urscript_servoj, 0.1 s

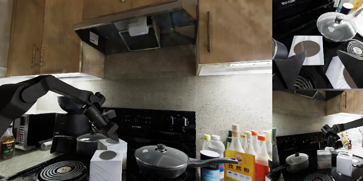R joints -6 120 107 -41 24 29, 526 -124 164, 49 -45 -75, -68 -74 1, 86. Camera -122 -371 340, 98 20 8, 20 -98 3
servoj([-0.1042, 2.1021, 1.8618, -0.7139, 0.4125, 0.5020])
rq_move(0)

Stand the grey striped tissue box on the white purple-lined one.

servoj([-0.1054, 2.1030, 1.8625, -0.7101, 0.4122, 0.5089])
